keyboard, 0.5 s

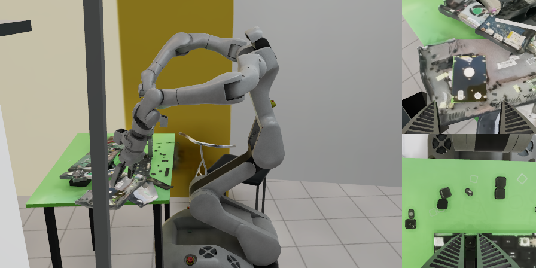R -260 798 1890, 0 100 -1, 7 -1 -100, 14. L -321 723 1439, -36 91 22, 55 2 84, 86. Base. Camera 822, 0 34 94, 100 0 0

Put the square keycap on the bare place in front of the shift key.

R> f1 w3 x2
